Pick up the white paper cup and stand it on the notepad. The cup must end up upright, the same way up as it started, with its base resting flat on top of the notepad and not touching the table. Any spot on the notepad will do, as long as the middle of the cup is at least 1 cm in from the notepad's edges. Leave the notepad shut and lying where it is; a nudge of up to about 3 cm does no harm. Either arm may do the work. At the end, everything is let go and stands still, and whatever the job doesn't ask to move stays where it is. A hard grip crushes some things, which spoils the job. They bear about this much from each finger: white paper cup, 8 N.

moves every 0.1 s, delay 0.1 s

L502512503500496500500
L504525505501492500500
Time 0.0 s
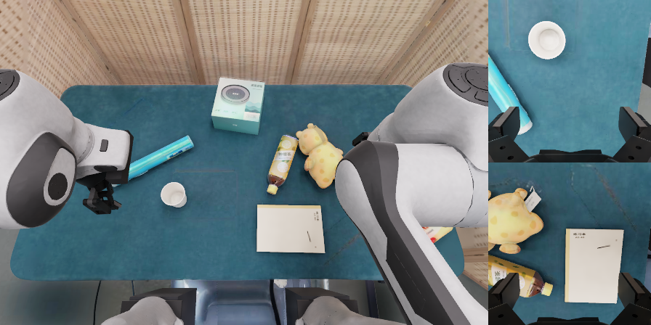C568 R563640294501600500500500400085e560556175 L432643292500600497505497400085e436555177

L506539507501490500500
L508551507500489500500
L509557507499489500500
L509559506498488499500
L509558506498488499500
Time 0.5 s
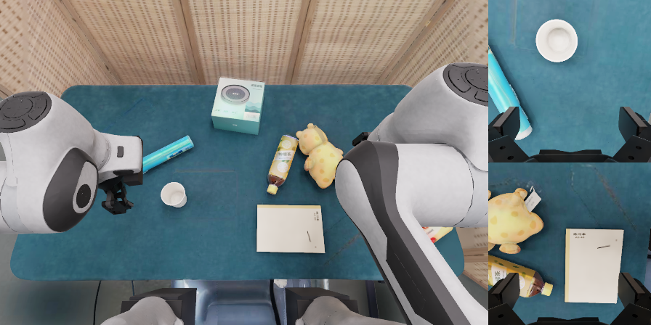C568 R563640294501600500500500400085e560556175 L433655294499600500514500401085e436554181

L508558506498488498500
L507555505499489498500
L506551504499490499500
L505544503499491499500
L505537502498492499500
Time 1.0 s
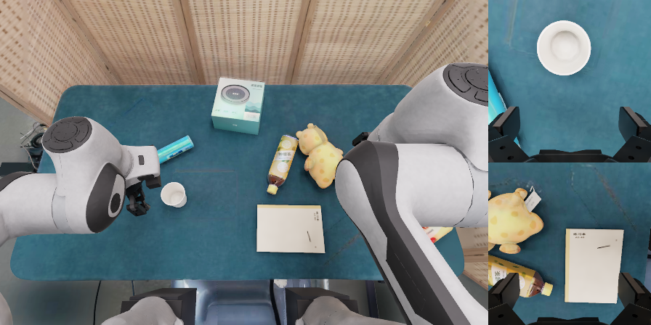C568 R563640294501600500500500400085e560556175 L435673297499600501525501403085e437549194

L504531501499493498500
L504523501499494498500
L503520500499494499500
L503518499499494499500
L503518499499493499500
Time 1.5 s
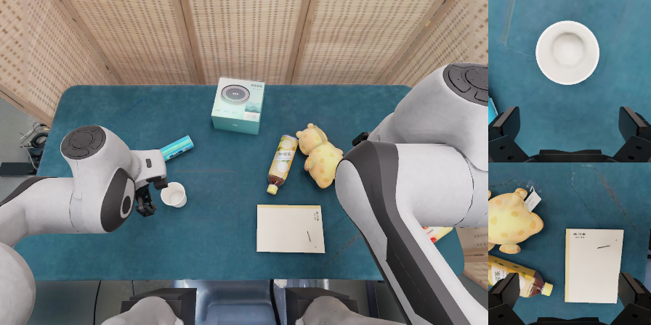C568 R563640294501600500500500400085e560556175 L436680298499600500530501405085e437548203

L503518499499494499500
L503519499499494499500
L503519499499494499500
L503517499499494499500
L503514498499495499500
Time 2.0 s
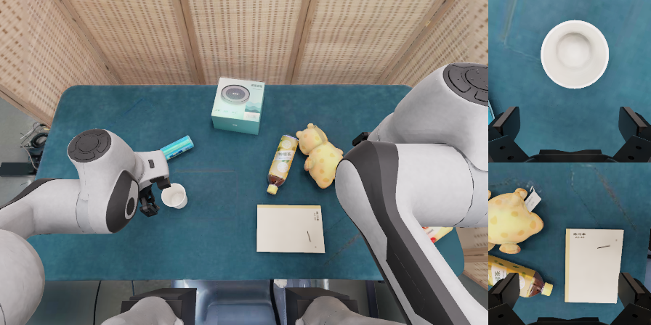C568 R563640294501600500500500400085e560556175 L436684298499600501534501406085e437547207

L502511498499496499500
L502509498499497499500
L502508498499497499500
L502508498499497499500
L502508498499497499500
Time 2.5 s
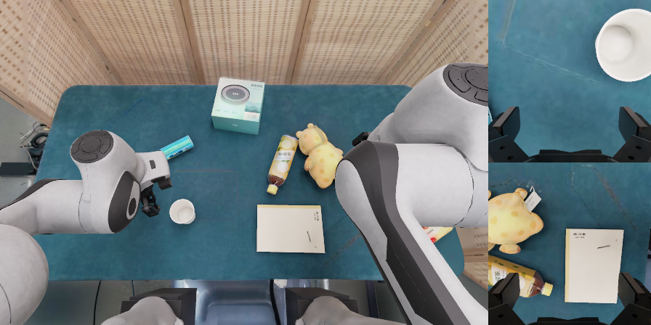C568 R563640294501600500500500400085e560556175 L436685298499600500535501406085e437547209

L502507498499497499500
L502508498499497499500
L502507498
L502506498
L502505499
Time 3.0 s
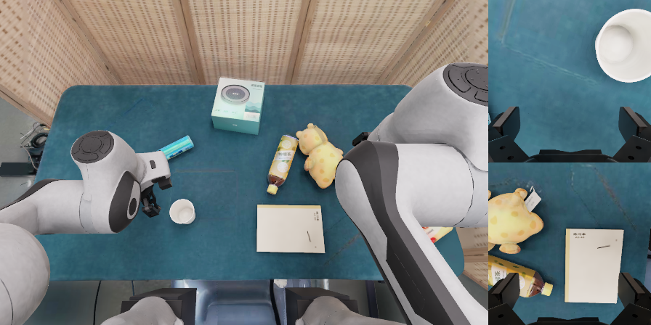C568 R563640294501600500500500400085e560556175 L436686298499600500536500407085e437547209

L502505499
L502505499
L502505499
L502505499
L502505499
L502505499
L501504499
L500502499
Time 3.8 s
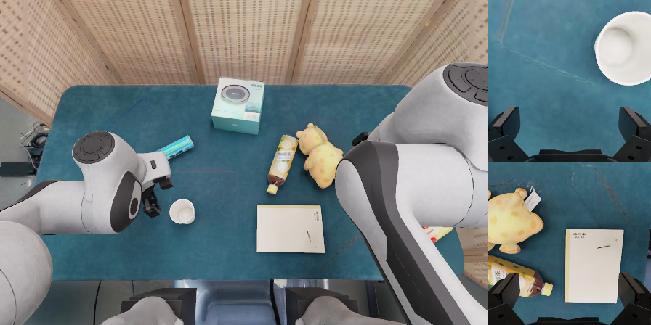C568 R563640294501600500500500400085e560556175 L437687298499600500537500407085e437547210

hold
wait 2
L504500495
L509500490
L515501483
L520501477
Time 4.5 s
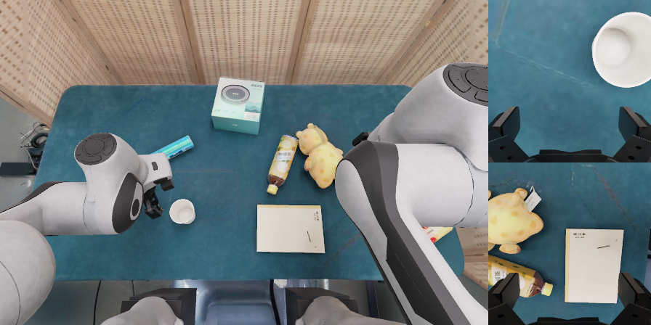C568 R563640294501600500500500400085e560556175 L438688296500600498538499407085e438547210

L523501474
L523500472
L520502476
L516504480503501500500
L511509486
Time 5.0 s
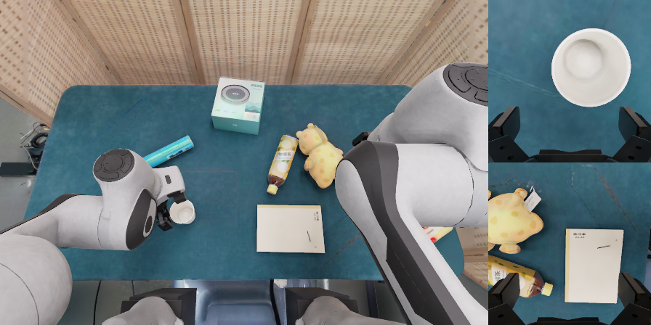C568 R563640294501600500500500400085e560556175 L445692289500600497538498407085e439547208

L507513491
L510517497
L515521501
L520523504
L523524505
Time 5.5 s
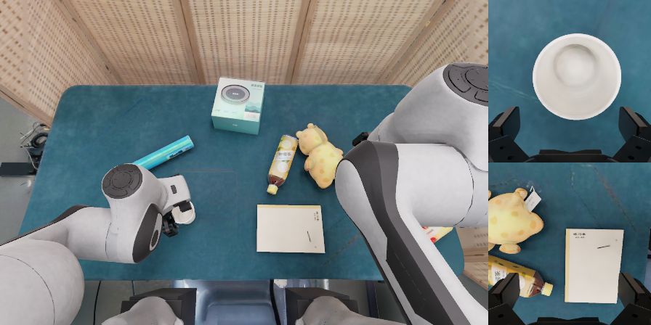C568 R563640294501600500500500400085e560556175 L447696286499600501538501407085e439547211

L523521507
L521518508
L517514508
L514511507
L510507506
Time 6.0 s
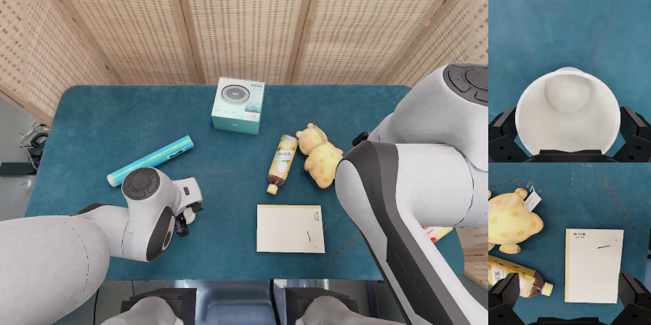C568 R563640294501600500500500400085e560556175 L453703287500600500539500408085e441548223

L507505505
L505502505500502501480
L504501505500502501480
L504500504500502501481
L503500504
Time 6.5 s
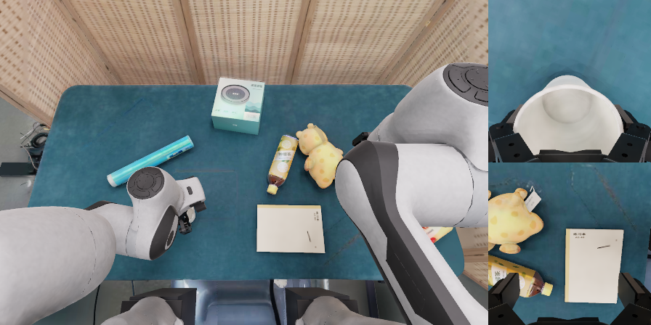C568 R563640294501600500500500400085e560556175 L455705287501600500539500408067e441549227

L503500504
L503500504
L503500504
L503500504
L502500504
L502501502
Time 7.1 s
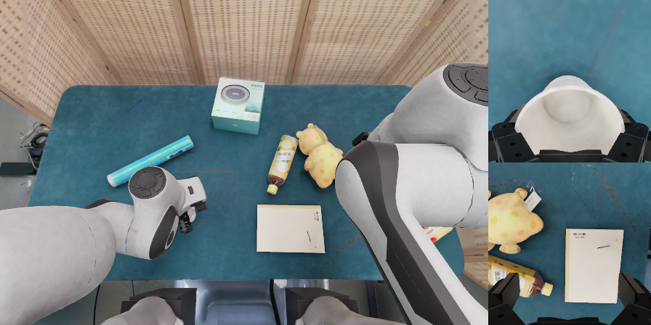C568 R563640294501600500500500400085e560556175 L455705288500600500538500408065e441549227

hold
L500496500
L500490500
L501477500
L502465498
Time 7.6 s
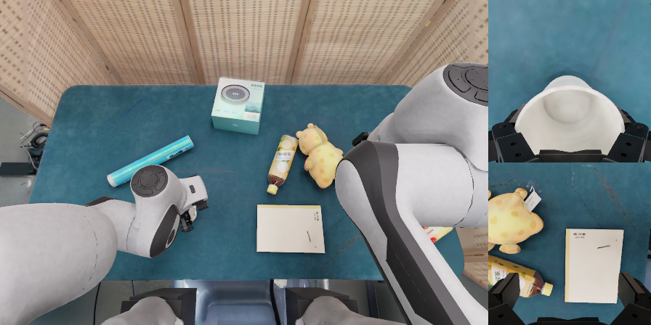C568 R563640294501600500500500400085e560556175 L456704289500600500538500407065e441549226

L505457497
L508452496
L507461494
L504473493
L501484492
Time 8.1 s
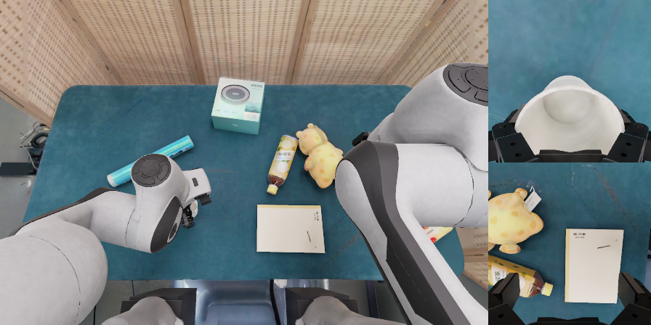C568 R563640294501600500500500400085e560556175 L459694290498600500537500407065e441548214

L499492491
L498495490
L498496490
L498496490
L498496490
L499495491
L499495491
L499495492
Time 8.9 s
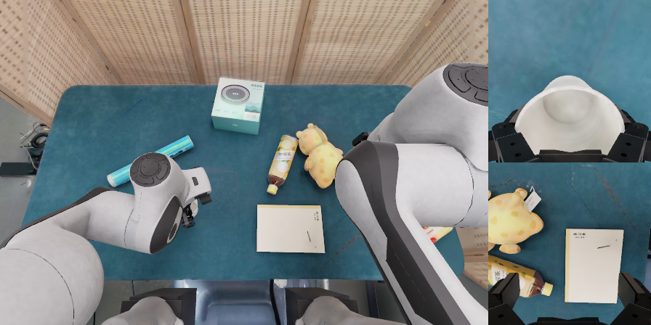C568 R563640294501600500500500400085e560556175 L459692290499600500538501407065e441547211

L499494493
L499494493
L499494494
L498494494
L498494494
L498494494
L498494494
L498494494
L499494494
L499495496
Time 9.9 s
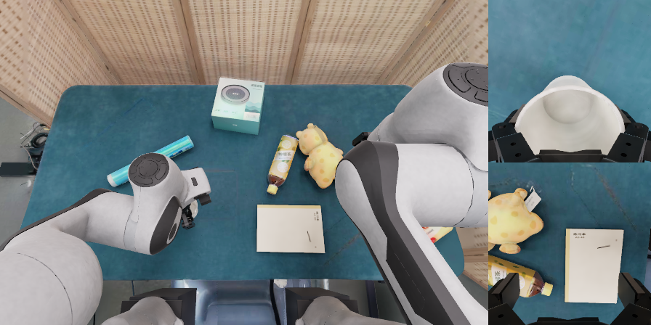C568 R563640294501600500500500400085e560556175 L459692289499600499539500408065e440547210

L499497498
hold
hold
hold
hold
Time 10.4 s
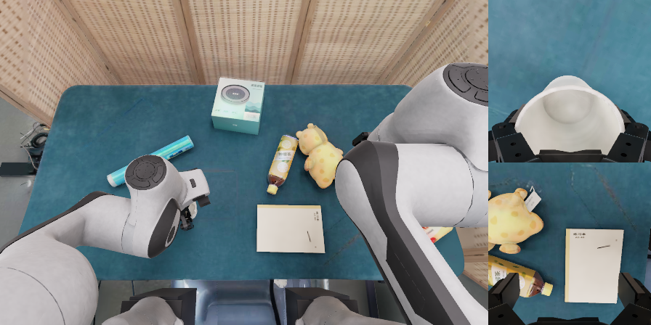C568 R563640294501600500500500400085e560556175 L458691288499600500538500408065e440548207

L513500498
L526500496
L540499494
L549498494
L554498496
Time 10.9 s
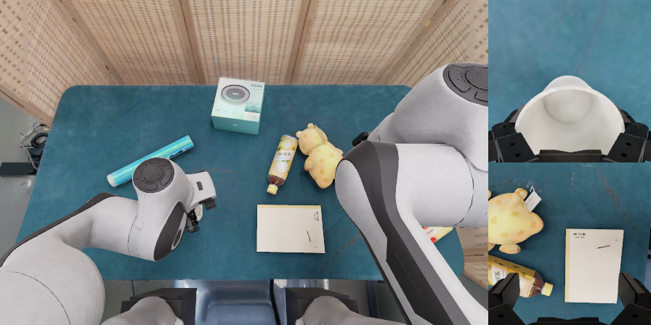C568 R563640294501600500500500400085e560556175 L464691286500600500536500407065e440548207

L541498499
L541500499
L543502499498497500500
L549503498498497500500
L542505499498497500500
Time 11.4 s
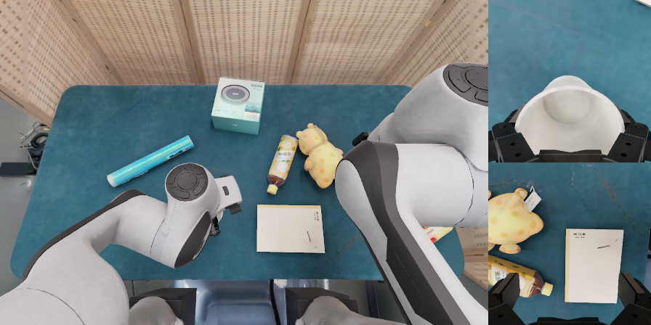C568 R563640294501600500500500400085e560556175 L479688284499600502535502406065e442548206

L545507498497497499500
L547508497497497499500
L553508497497497500500
L544507498497497500500
L546508498497498500500
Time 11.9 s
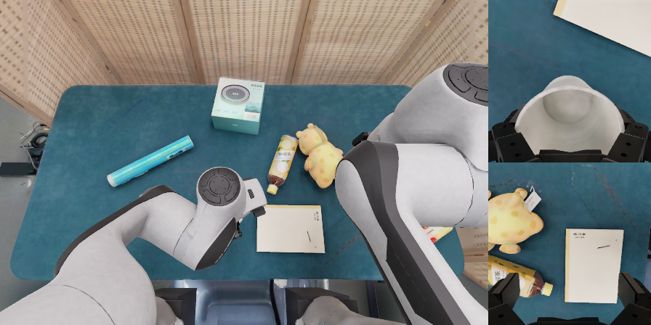C568 R563640294501600500500500400085e560556175 L493688282500600502536502407065e445548209

L547508498498498501500
L552508498
L543509499
L546510498
L547511499
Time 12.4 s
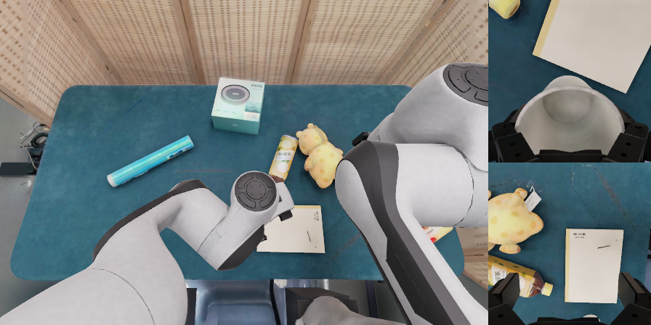C568 R563640294501600500500500400085e560556175 L507688280500600502536501407065e448548215

L552511498
L544511499
L546515498
L546518499
L547520498
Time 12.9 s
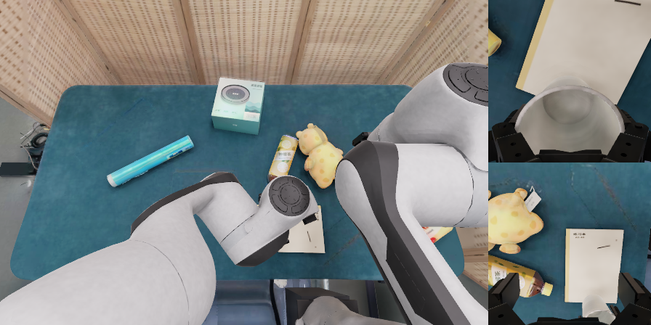C568 R563640294501600500500500400085e560556175 L520689279500600502536502407065e451550223

L543520498497498499500
L535524499497498499500
L526527502
L520527504
L518526505
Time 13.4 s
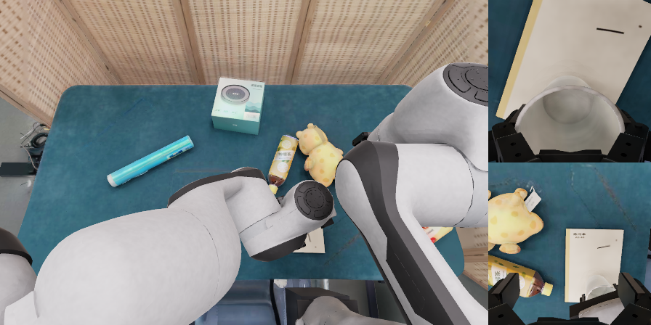C568 R563640294501600500500500400085e560556175 L530694277499600500536500407065e455553233

L518523505
L517519505
L515517504
L514517504
L513518504
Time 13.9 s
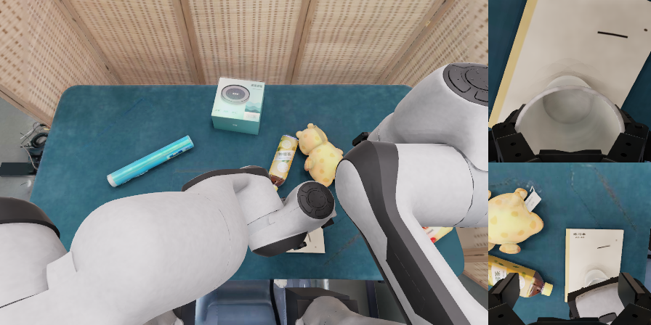C568 R563640294501600500500500400085e560556175 L531699277498600499536499407065e458555239

L513519504
L514517504
L514514504
L514512504
L513510505
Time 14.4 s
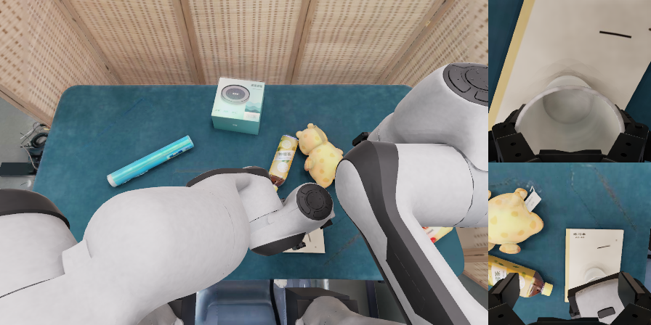C568 R563640294501600500500500400085e560556175 L531701277498600499536499407065e459556241

L513510504
L513510504
L513510504
L513510504
L513510504
L511510503
L508508501
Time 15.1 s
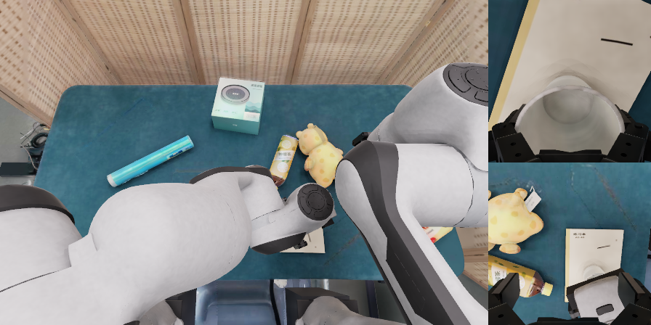C568 R563640294501600500500500400085e560556175 L533702278500600500537500407065e460557242

L504505500
L501502500
hold
L498500499
L498500499
L498500499501500501520
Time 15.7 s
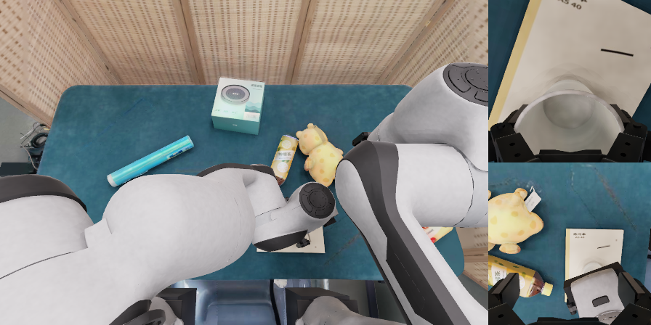C568 R563640294501600500500500400085e560556175 L535703278500600499538499407065e461559245

L498500499501500501520
L498500499500500501519
L499499499500501500507
L499498500
L499498500
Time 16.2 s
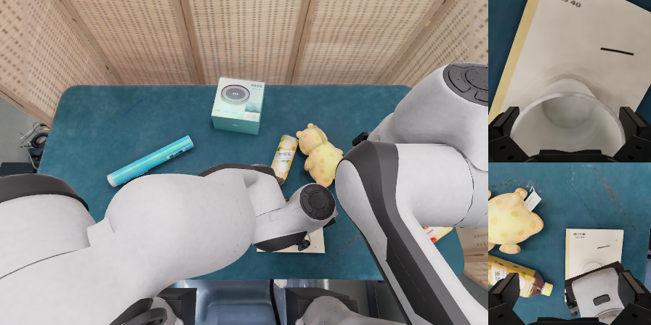C568 R563640294501600500500500400085e560556175 L535704278500600499538499407085e461559245

L499498500
L499498500
L499498500
L499498500
L499498500
L498491500
L497484499
L497472499
L496461499
L490452500
L484447500
L470450498
L457455495
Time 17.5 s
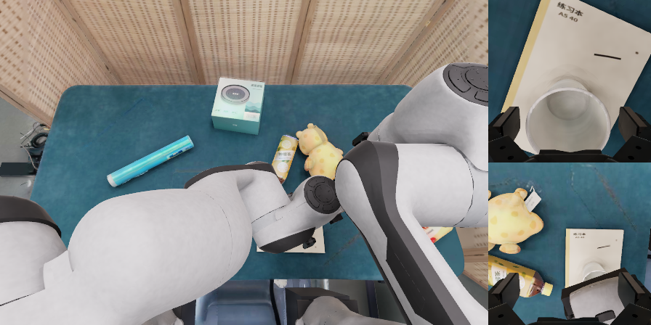C568 R563640294501600500500500400085e560556175 L536693279502600499537499407085e457555237

L459470493
L466482493
L478491492
L486496491
L490497491
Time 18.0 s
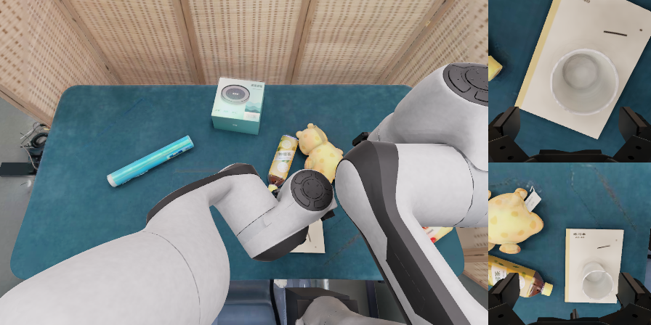C568 R563640294501600500500500400085e560556175 L528684280501600502537501407085e452550224

L491497492
L492497492
L492497492
L492497492
L491497492
L491497493
L491496494
L492495495
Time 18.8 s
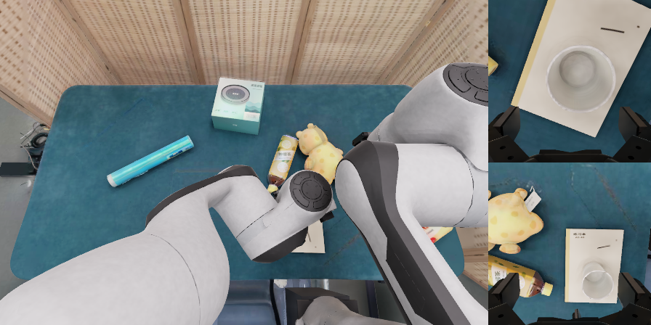C568 R563640294501600500500500400085e560556175 L528685279501600500537500407085e452550224

L493495496
L493495496
L493495496
L493495496
L493495496
L493495496
L495496498
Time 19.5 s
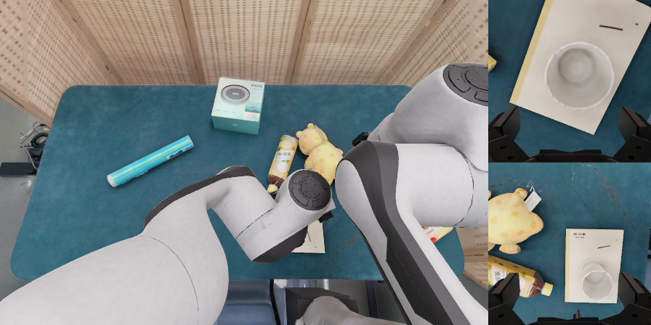C568 R563640294501600500500500400085e560556175 L527684278500600499537499407085e452550223

L496498498
L498500499
hold
hold
hold
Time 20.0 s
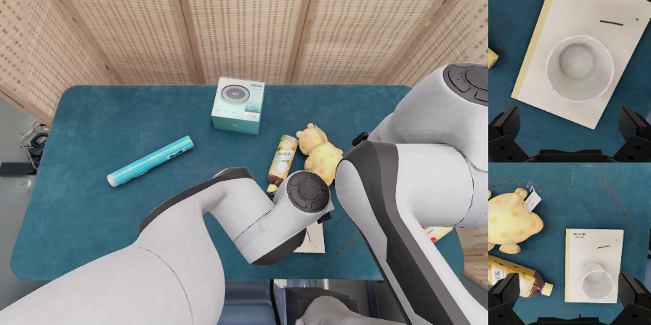C568 R563640294501600500500500400085e560556175 L526683278500600500537500407085e451549221

hold
hold
hold
hold
hold
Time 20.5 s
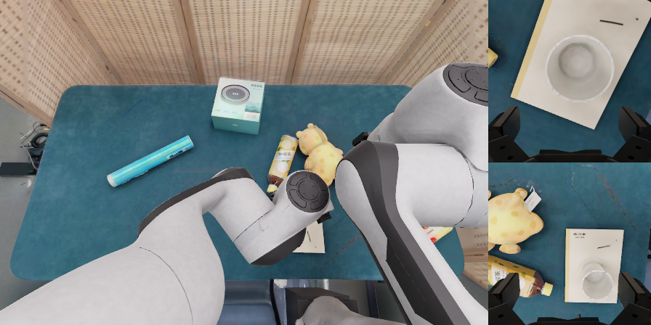C568 R563640294501600500500500400085e560556175 L525683278500600500537500407085e451549221

hold
hold
hold
hold
hold
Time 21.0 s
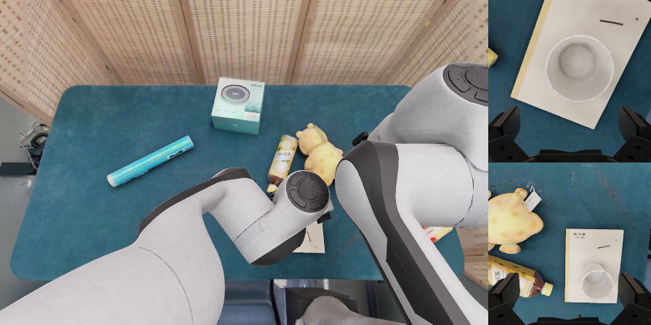C568 R563640294501600500500500400085e560556175 L525683278500600500537500407085e451549221

done
